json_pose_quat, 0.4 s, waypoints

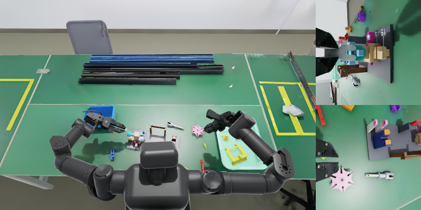R 388 -321 233, 12 41 -91, 96 -27 1, 10. L 409 245 164, -12 -85 -51, 99 -15 1, 17. Camera -161 -12 1384, 54 1 -84, 1 -100 -1
{"right": {"position": [0.388, -0.321, 0.233], "rotation": [0.129, -0.776, -0.592, -0.175], "gripper": 0.010}, "left": {"position": [0.409, 0.245, 0.164], "rotation": [0.326, 0.659, 0.565, -0.373], "gripper": 0.017}}

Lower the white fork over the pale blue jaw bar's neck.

{"right": {"position": [0.388, -0.320, 0.233], "rotation": [0.129, -0.776, -0.592, -0.174]}, "left": {"position": [0.410, 0.245, 0.157], "rotation": [0.326, 0.661, 0.564, -0.373], "gripper": 0.000}}
